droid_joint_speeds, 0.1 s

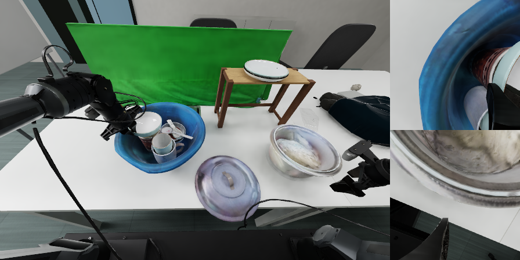R joints -54 82 -48 14 60 -88, 179 -467 107, 19 8 -98, 43 -90 1, 99. L joints -8 87 -68 2 59 -59, 337 263 163, 29 -1 -96, 75 -62 23, 5. Camera 6 43 527, 68 -3 -73, -1 -100 3

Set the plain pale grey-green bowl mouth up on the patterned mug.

[0.00, 0.00, 0.00, 0.00, 0.00, 0.00, 0.00, 0.01, 0.00, 0.02, 0.00, -0.01, 0.01, 1.00]
